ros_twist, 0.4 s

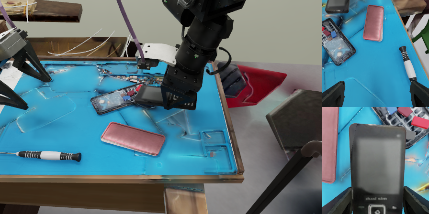R 299 -37 60, -1 32 -95, 99 -15 -6, 53. L 252 222 105, -16 -75 -64, -98 17 4, 71. Camera -62 -29 429, 66 2 -75, 5 -100 2

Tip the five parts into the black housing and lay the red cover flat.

right_twist: {linear: {x: -0.028, y: 0.005, z: 0.000}, angular: {x: 0.01, y: -0.03, z: -0.16}}
right_gripper: {position: 0.046}
left_twist: {linear: {x: 0.000, y: 0.000, z: 0.000}, angular: {x: 0.00, y: 0.00, z: 0.00}}
left_gripper: {position: 0.072}
